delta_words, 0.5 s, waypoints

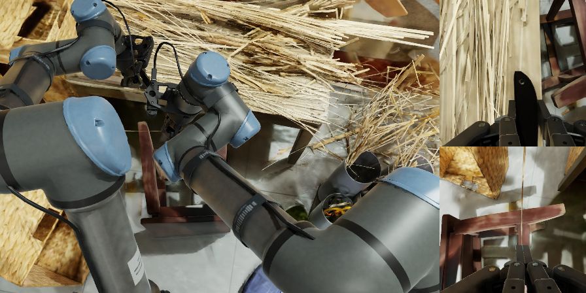R -142 925 421, -42 91 -2, -3 0 100, 1. L -226 988 604, 26 97 -5, -20 0 -98, 24. Camera 1010, 0 93 37, 100 0 0

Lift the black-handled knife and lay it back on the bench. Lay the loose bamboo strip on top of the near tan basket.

R left 1 up 3 near 4 tipaway 0 close 1 L left 1 down 2 tipaway 0 close 24
